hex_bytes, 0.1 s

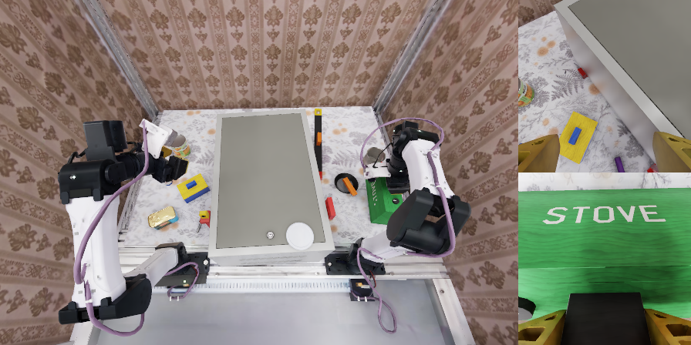R 449 698 351, 30 95 -6, 14 2 99, 46. L -245 503 342, 40 67 62, 84 -1 -54, 59. Camera 845, -3 87 50, 100 3 0

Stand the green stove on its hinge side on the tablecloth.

800800800800800800FFF80080080080080080059B
